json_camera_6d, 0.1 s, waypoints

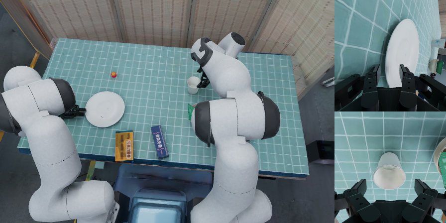R 160 -165 1211, -35 36 86, -8 91 -41, 85. L -438 5 1226, 78 5 62, 57 -46 -68, 35. Camera 1160, 1 -40 -91
{"right": {"position": [0.160, -0.165, 1.211], "rotation": [0.932, 0.214, 0.291, -0.080, 0.908, -0.412], "gripper": 0.085}, "left": {"position": [-0.438, 0.005, 1.226], "rotation": [-0.252, -0.885, 0.392, 0.567, -0.464, -0.681], "gripper": 0.035}}

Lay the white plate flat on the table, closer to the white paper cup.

{"right": {"position": [0.159, -0.166, 1.211], "rotation": [0.932, 0.213, 0.292, -0.080, 0.909, -0.410], "gripper": 0.085}, "left": {"position": [-0.428, 0.000, 1.226], "rotation": [-0.253, -0.884, 0.393, 0.563, -0.465, -0.683], "gripper": 0.036}}
